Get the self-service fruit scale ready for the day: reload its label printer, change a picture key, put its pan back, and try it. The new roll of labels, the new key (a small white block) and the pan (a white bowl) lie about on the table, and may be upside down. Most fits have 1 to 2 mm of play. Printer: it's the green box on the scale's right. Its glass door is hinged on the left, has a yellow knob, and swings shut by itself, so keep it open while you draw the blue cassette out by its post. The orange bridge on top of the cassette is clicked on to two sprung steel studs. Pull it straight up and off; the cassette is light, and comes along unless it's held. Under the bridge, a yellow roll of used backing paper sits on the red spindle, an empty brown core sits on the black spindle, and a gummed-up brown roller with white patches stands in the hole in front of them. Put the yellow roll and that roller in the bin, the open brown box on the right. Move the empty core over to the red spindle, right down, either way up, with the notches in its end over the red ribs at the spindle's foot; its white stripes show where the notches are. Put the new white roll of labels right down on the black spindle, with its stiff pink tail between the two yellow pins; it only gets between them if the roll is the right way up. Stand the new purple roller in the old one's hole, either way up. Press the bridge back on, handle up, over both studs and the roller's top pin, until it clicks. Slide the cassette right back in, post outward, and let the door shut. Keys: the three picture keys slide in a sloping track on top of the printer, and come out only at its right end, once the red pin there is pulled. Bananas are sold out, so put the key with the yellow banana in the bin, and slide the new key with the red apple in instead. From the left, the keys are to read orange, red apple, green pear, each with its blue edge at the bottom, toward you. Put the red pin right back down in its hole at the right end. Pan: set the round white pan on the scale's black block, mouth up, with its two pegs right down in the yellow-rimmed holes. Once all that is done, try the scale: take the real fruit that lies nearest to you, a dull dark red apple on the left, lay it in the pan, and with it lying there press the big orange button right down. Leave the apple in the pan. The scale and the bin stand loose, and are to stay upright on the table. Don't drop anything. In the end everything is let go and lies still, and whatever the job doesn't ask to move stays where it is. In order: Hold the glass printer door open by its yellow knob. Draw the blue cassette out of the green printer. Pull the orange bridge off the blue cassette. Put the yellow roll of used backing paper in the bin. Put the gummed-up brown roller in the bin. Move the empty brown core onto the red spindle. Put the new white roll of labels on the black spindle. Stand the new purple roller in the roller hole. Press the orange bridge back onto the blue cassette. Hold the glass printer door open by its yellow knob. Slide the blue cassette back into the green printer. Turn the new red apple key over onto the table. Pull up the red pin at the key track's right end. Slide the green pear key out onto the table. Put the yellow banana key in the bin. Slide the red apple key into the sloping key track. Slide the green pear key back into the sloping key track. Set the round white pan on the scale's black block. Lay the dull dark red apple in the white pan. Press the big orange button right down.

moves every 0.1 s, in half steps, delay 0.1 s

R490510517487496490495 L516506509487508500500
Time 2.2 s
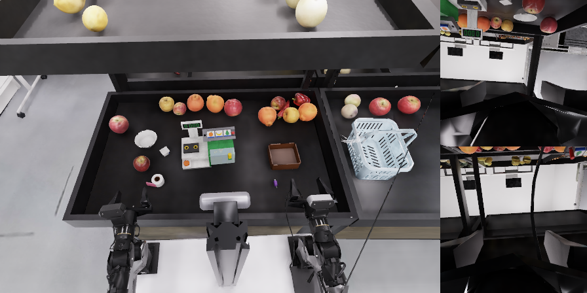C557 R567695343492503600400495493086 L418702336491513599401509490086

R480520537474490481494 L530512520474518501500
R472522547471488476492 L544512528463524502495
R471506548478486473494 L549498532464526501495
R470488553486484472492 L554494535465526504492
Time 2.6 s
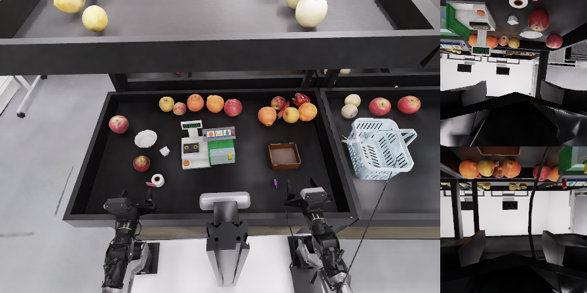C557 R564706347489526596401502488077 L423707339501532595400507499082

R468482559489482472494 L557496538465528504494
R465488566492480471492 L560500540465528506500
R463492572493480472494 L563502542467528508500
R461496576495478476488 L568504546468526509494
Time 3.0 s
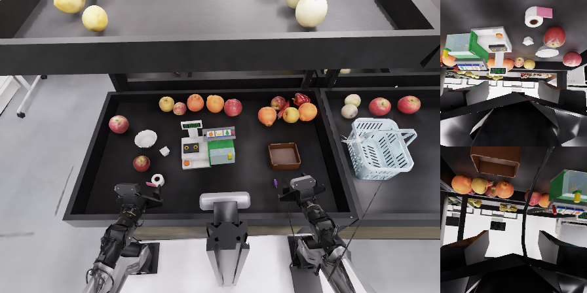C557 R560711354484542589404513477066 L432710345514553584401505513077

R461498576497478478491 L570506547468526509494
R460502577498478483489 L571506548470524510492
R457508580497476488493 L570506547474524511494
R466494565502482494500 L550500533484516508500
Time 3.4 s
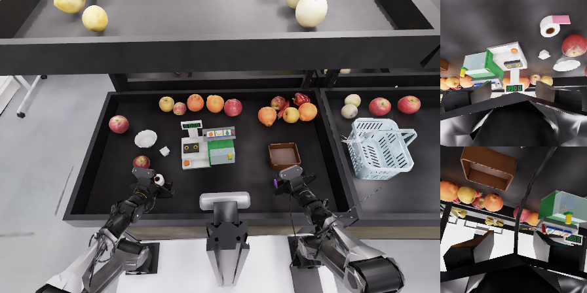C557 R554720363479554581409521463052 L443713352521569569404503526066

R469494564502482501494 L552502534485514506494
R470500567499480504494 L558504539484516508494
R472498564498482506500 L555500536487514508500
R470502567498478506493 L558500539488516506494
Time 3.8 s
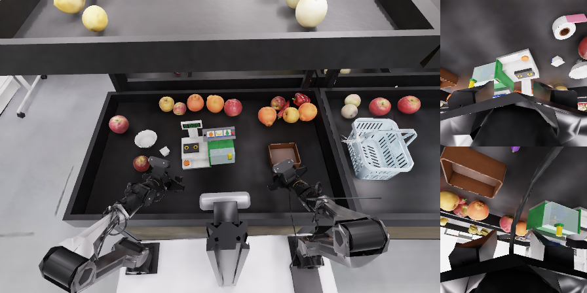C557 R550726370471560574414517452046 L452717358523577559406502534061

R470506570496478509493 L563502540488516506494
R478496559500484507500 L550496530491512506500
R477502560498480509500 L553496530492512504494
R477510568496476509500 L558496533492512504495
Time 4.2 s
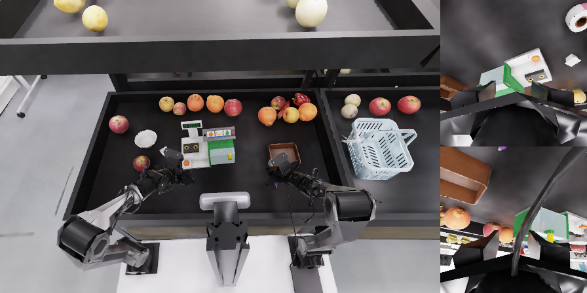C557 R545733376460565565419508442040 L460721364524582552409501541053

R482502564498482509500 L550492527493510502500
R479508564498478506500 L553492530494510501494
R480514570496474505500 L559492532494510501494
R485508566499476504500 L552488527497510500500
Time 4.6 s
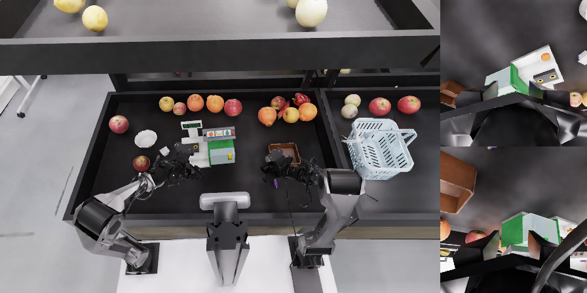C557 R541741382448568551428497431040 L469725370524585546411501546046

R494488551506486502500 L557486530497510500500
R501468538512496501500 L562486534497510500500
R505458536516502499500 L560484530497510500500
R510456537516504499500 L562482531498510499493
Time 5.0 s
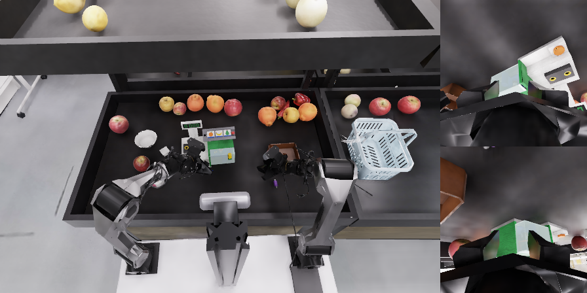C557 R539745384442569544434492426040 L478729377525587542414500550045

R510456537515504496500 L566482535498510499493
R510458537515504496500 L565478534500508497500
R509462532514504498500 L566476535501508496500
R509472522510502497500 L569472534502510494500
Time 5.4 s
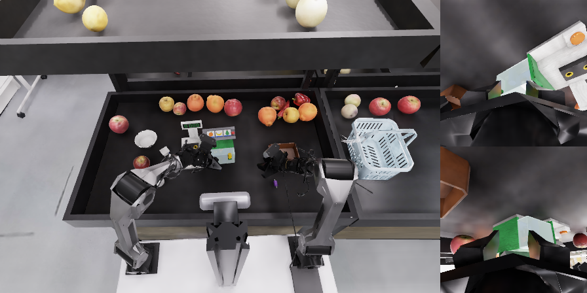C557 R539742387442567547433494426040 L487734384525589538416501554039

R507486510507502498500 L571468536502510494500
R505494506 L553460522504508495500
L544454518504506495500
L541450516505506494500
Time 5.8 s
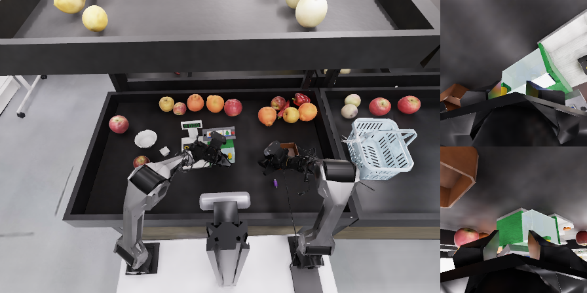C557 R540740389443566549433497426040 L496739389527589536418501557039

L540446517506506492500
L538442513506504492500
L534438511506504492500
L530436507505504494500
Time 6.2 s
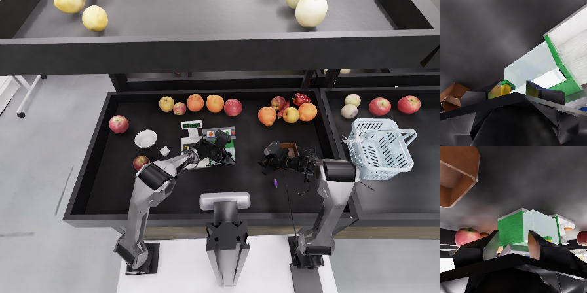C557 R540740389443566549433497426040 L500742393528589536419501559039

L528434506505504494500
L526432505506504492500
L526432505506504492500
L526430505506504492500
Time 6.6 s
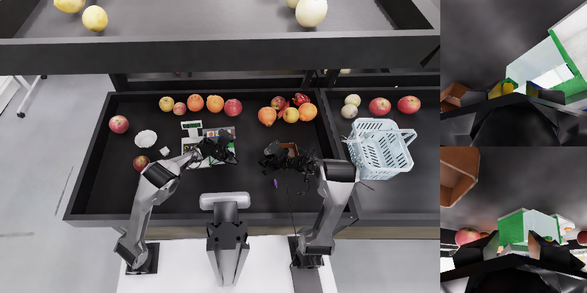C557 R540740389443566549433497426040 L503743394528589535420502560039

L523426502506502492500
L517428498506502492500
L514428495505502494500
L512428494505502494500
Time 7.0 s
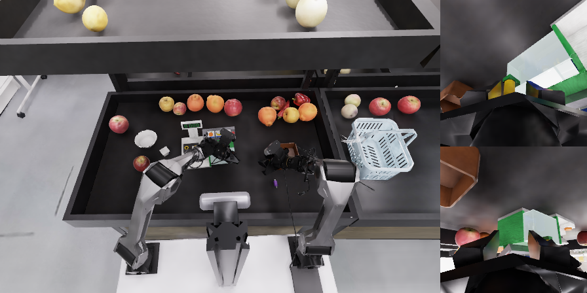C557 R540740389443566549433497426040 L504743395529589535420502561039

L512428494505502494500
L512428494505502494500
L511430496506500492500
L509438502508500493500
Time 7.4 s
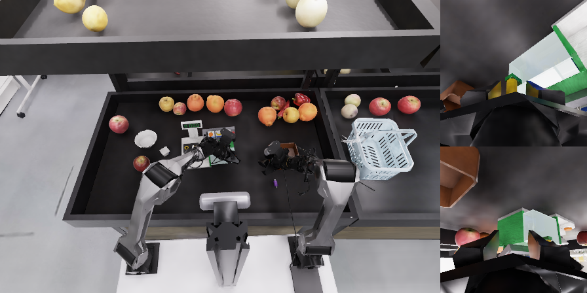C557 R540740389443566549433497426040 L505741394529589535421502561039

L505460504506500495500
L502484501
hold
hold
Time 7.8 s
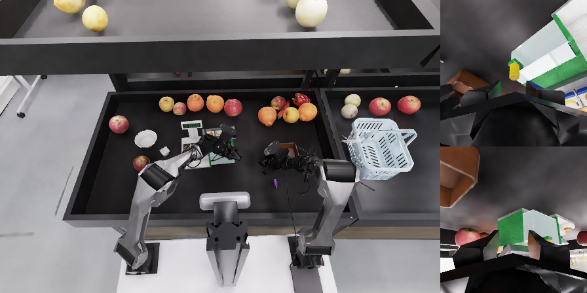C557 R540740389443566549433497426040 L506734395532587537421503561039

hold
L500514500
L500524500
L502528501
L503524502
L503526502
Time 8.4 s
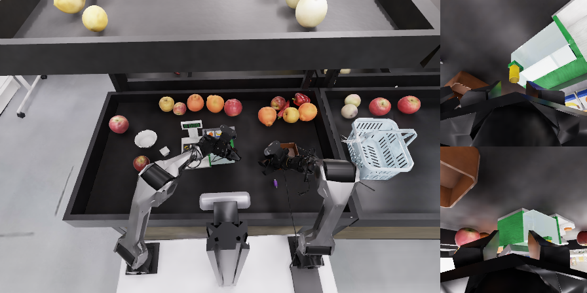C557 R540740389443566549433497426040 L506736395532587537421503561039

L502528501
L502530501
L503532500
L503532500503500500500
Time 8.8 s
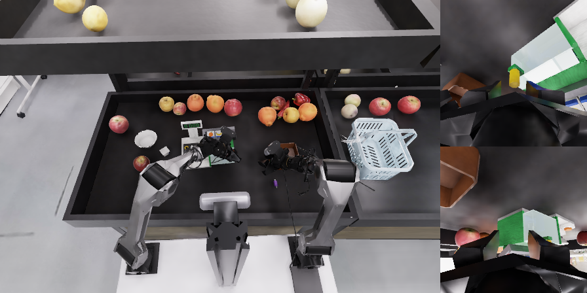C557 R540740389443566549433497426040 L506739395532587537421503561039

L502524501
L502518501
L500512503
L500512503
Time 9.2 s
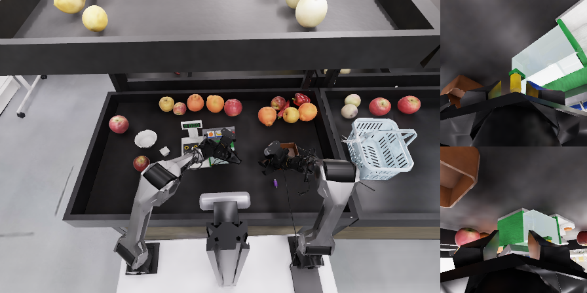C557 R540740389443566549433497426040 L506740394532587538421503561039

L500512503
L500512503500500500495
L499510502500500500495
L499506502500500500494
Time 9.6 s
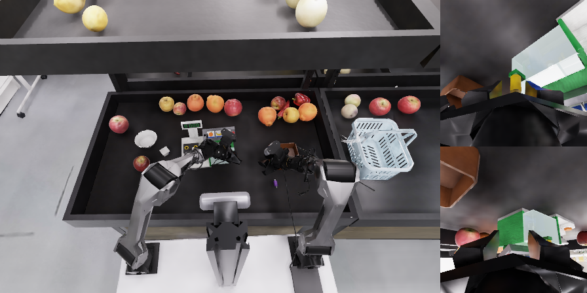C557 R540740389443566549433497426040 L506742394532587538421502561035

L499504502500500500494
L499500502500500500494
L499500502500500500494
L499500502500500500494
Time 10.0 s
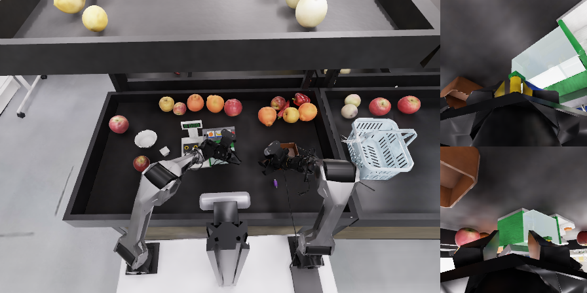C557 R540740389443566549433497426040 L506742394532587538421502561026

L499498502500500500494
L499500502500500500494
L499500502500500500494
L500498500500500500494
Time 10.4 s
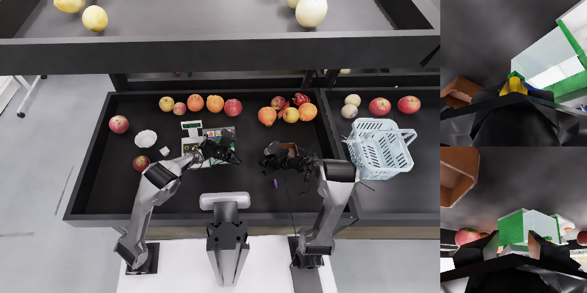C557 R540740389443566549433497426040 L506742395532587538421502561018

L501498498500500500494
L504500498500500500494
L504500498500500500495
L504498498500502500495
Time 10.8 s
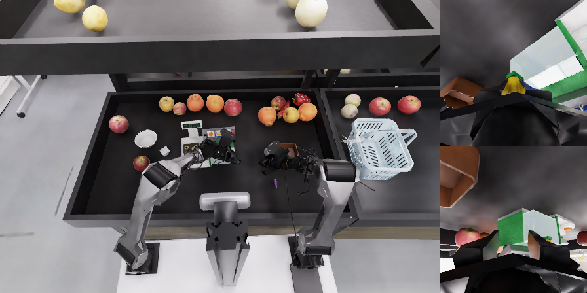C557 R540740389443566549433497426040 L506742395532587538421502561016

L502500497500502500507
L504500498
L503500500
L501500498
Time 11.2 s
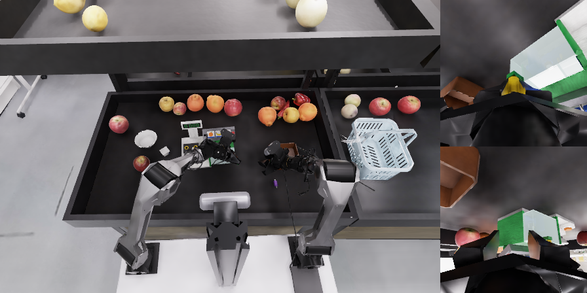C557 R540740389443566549433497426040 L506742395532587538421502561016

L502500497
L502500497
L496500469
L487502440497500500500
L486502442
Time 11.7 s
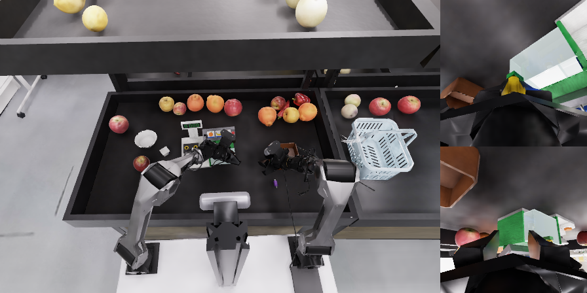C557 R540740389443566549433497426040 L505742391532587538422502562016

L473504440
L462504434497500500500
L465504446
L453506452498500503500
